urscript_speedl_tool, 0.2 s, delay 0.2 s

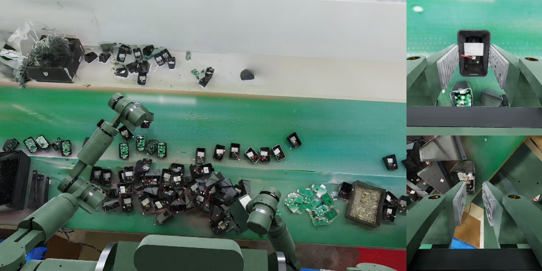R 105 1105 218, -26 97 -5, 52 9 -85, 23. L -242 1109 673, 9 93 36, 100 -8 -4, 40. Camera 1183, 1 88 47, 100 -1 0

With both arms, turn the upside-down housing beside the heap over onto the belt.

speedl(in_tool([0.005, -0.001, 0.001, 0.00, 0.01, 0.02]), a=5) # right
rq_move(182) # right
speedl(in_tool([-0.018, -0.003, 0.049, -0.01, 0.00, -0.01]), a=5) # left
rq_move(255) # left
